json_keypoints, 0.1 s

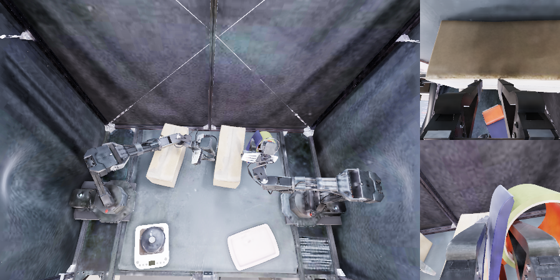R 238 -202 274, 96 5 -28, 0 -98 -19, 15. L 207 -18 141, -15 -78 -61, 99 -17 -3, 22. Camera -176 11 1143, 43 -1 -90, 2 -100 2
{"right": {"points": [122.8, -207.9, 308.0, 237.8, -184.5, 277.8, 237.8, -218.7, 271.1]}, "left": {"points": [224.8, 75.9, 213.6, 227.4, -21.3, 140.3, 186.3, -14.4, 141.6]}}

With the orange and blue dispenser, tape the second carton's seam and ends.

{"right": {"points": [92.4, -206.8, 321.4, 199.7, -174.2, 277.6, 202.4, -193.7, 274.2]}, "left": {"points": [247.5, 83.0, 220.5, 261.1, -10.1, 141.0, 205.2, -1.4, 141.2]}}
